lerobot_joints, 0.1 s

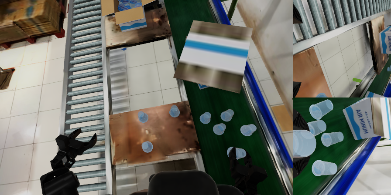R joints 81 -33 2 -147 -32 -12 -41, 183 -315 128, 80 -27 -53, -39 -91 -12, 42. L joints 27 27 46 -132 15 52 -54, 368 443 185, 76 -31 -56, -37 -93 1, 94. Camera 160 -2 1032, 38 12 -92, -9 -98 -16
{"right_j1.pos": 81.1, "right_j2.pos": -32.8, "right_j3.pos": 1.8, "right_j4.pos": -147.0, "right_j5.pos": -31.6, "right_j6.pos": -12.3, "right_j7.pos": -40.8, "right_grip.pos": 44, "left_j1.pos": 26.9, "left_j2.pos": 26.8, "left_j3.pos": 46.3, "left_j4.pos": -131.5, "left_j5.pos": 15.0, "left_j6.pos": 51.7, "left_j7.pos": -53.8, "left_grip.pos": 100}

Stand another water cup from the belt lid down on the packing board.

{"right_j1.pos": 71.0, "right_j2.pos": -34.1, "right_j3.pos": 6.6, "right_j4.pos": -145.6, "right_j5.pos": -27.9, "right_j6.pos": -3.8, "right_j7.pos": -33.4, "right_grip.pos": 25, "left_j1.pos": 26.9, "left_j2.pos": 26.8, "left_j3.pos": 46.3, "left_j4.pos": -131.5, "left_j5.pos": 15.0, "left_j6.pos": 51.7, "left_j7.pos": -53.8, "left_grip.pos": 100}
